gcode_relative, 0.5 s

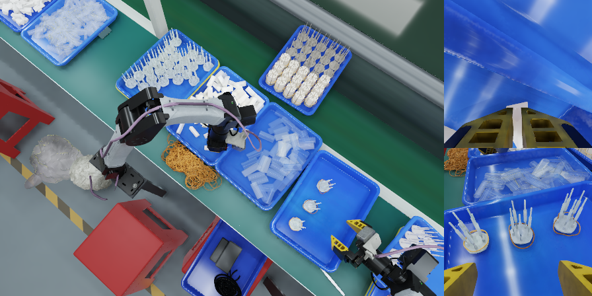R 290 -288 122, 19 88 -43, 98 -22 -1, 62. L 280 186 18, -25 0 -97, -81 -55 21, 5. Camera 92 3 947, 21 16 -96, 62 -78 0

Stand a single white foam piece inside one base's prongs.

T1 G91 G1 X0.0 Y0.0 Z0.0 A0.0 B0.0 C0.0 S62.5
T2 G91 G1 X-2.4 Y-8.3 Z32.8 A-6.8 B-3.8 C-1.1 S4.9
